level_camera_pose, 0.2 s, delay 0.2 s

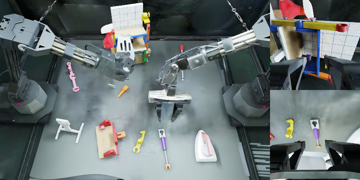R 111 713 321, -8 88 -48, 100 8 -2, 39. L -29 607 627, 4 26 97, -5 -96 26, 35. Camera 810, -1 84 54, 100 1 0
R528678330492588452600508498039 L493652407504526597495404526035

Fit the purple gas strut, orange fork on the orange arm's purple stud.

R526688318506586450600498508040 L494650407505525597494403525036
